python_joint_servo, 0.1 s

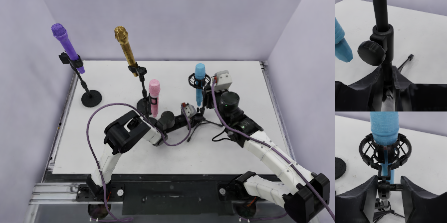R joints 31 62 51 -1 17 3, 342 -150 279, 95 23 -19, 24 -97 1, 36. L joints -49 127 57 72 18 -2, 329 -146 94, 40 -92 4, -92 -40 2, 14. Camera -162 14 960, 51 0 -86, 0 -100 0
right.servo_j([0.543, 1.086, 0.891, -0.026, 0.303, 0.059])
right.gripper.move(0.036)
left.servo_j([-0.847, 2.220, 0.997, 1.263, 0.313, -0.038])
left.gripper.move(0.014)

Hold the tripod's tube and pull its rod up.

right.servo_j([0.538, 1.086, 0.883, -0.005, 0.320, 0.085])
right.gripper.move(0.000)
left.servo_j([-0.848, 2.240, 0.996, 1.247, 0.314, -0.033])
left.gripper.move(0.000)
